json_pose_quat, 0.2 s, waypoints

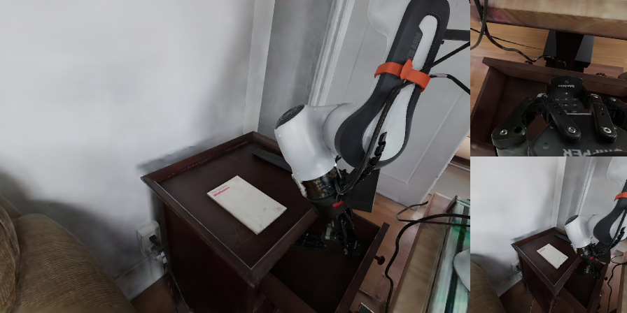R 217 18 242, -54 -22 -81, -23 97 -11, 50. Camera 181 465 675, 59 -62 -52, -70 -72 7
{"arm": {"position": [0.217, 0.018, 0.242], "rotation": [0.294, 0.094, -0.947, 0.087], "gripper": 0.050}}

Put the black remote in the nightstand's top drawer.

{"arm": {"position": [0.230, 0.029, 0.221], "rotation": [0.206, 0.068, -0.975, 0.049], "gripper": 0.010}}
